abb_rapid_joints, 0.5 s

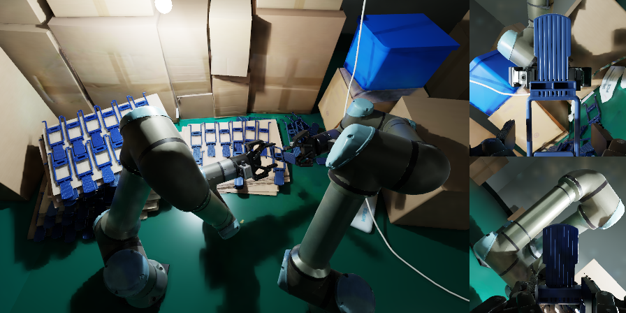R joints 71 -60 90 -24 -50 -53, 420 -140 264, -50 86 8, 59 27 76, 47. L joints 37 -59 133 -250 -97 -129, 440 -95 233, 49 -86 -9, -59 -26 -77, 76. Camera -108 13 992, 57 4 -82, 9 -100 2
T_ROB_R: MoveAbsJ [70.8,-60.1,89.6,-24.0,-49.7,-53.0], vmax, fine, tool0;
T_ROB_R: g_MoveTo 46.7;
T_ROB_L: MoveAbsJ [37.3,-59.2,133.2,-249.7,-97.0,-128.6], vmax, fine, tool0;
T_ROB_L: g_MoveTo 76.4;

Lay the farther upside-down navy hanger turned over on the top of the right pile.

T_ROB_R: g_MoveTo 27.8;
T_ROB_L: MoveAbsJ [36.9,-58.6,131.9,-248.9,-96.6,-128.6], vmax, fine, tool0;
T_ROB_L: g_MoveTo 34.8;
